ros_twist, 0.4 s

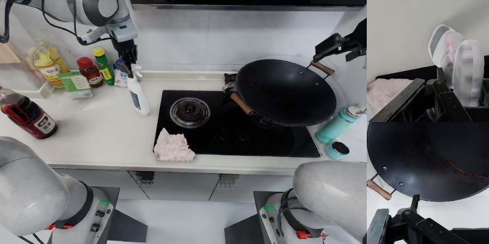R 352 -418 392, 49 -3 -87, -1 100 -4, 88. L 464 230 253, -1 1 -100, 98 -19 -1, 33. Camera -102 -3 687, 59 3 -81, 3 -100 -1

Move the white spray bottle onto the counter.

right_twist: {linear: {x: 0.000, y: 0.000, z: 0.000}, angular: {x: 0.00, y: 0.00, z: 0.00}}
right_gripper: {position: 0.088}
left_twist: {linear: {x: -0.001, y: 0.000, z: -0.005}, angular: {x: 0.00, y: 0.00, z: 0.00}}
left_gripper: {position: 0.000}
